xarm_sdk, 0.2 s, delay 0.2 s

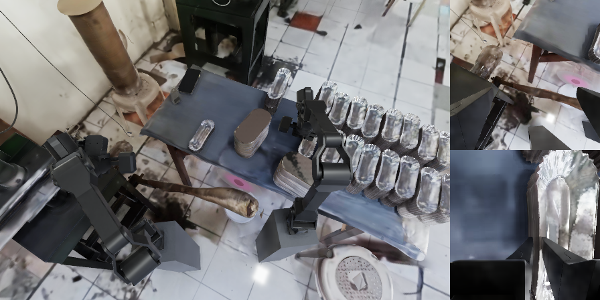R 325 -351 94, 15 -24 -96, -54 -83 12, 6. L 230 334 243, 62 -6 -78, -10 -100 0, 84. Camera -153 -2 915, 48 -3 -87, -10 -99 -2
right.set_servo_cartesian([325.4, -351.0, 93.6, 172.7, -15.0, -31.0])
right.set_gripper_position(62)
left.set_servo_cartesian([229.7, 334.2, 243.1, -179.9, -38.4, -5.5])
left.set_gripper_position(826)

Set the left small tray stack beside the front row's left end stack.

right.set_servo_cartesian([306.9, -370.6, 78.5, 172.2, -15.3, -31.3])
right.set_gripper_position(0)
left.set_servo_cartesian([229.7, 334.0, 243.0, -179.9, -38.4, -5.6])
left.set_gripper_position(841)
